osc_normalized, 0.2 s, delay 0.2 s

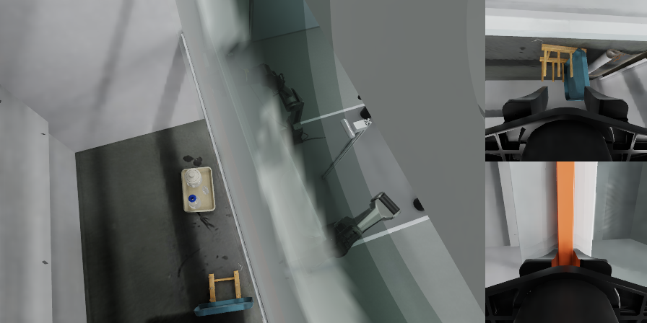R 430 -304 564, 98 -2 19, -19 1 98, 17. L 354 359 175, 85 6 -52, -6 100 2, 53. Camera 522 328 1325, -13 -37 -92, -94 33 0

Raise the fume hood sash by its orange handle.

[0.001, 0.000, 0.002, 0.003, 0.001, 0.000, 0.70, 0.227, 0.149, -0.060, -0.026, 0.034, -0.018, -0.22]
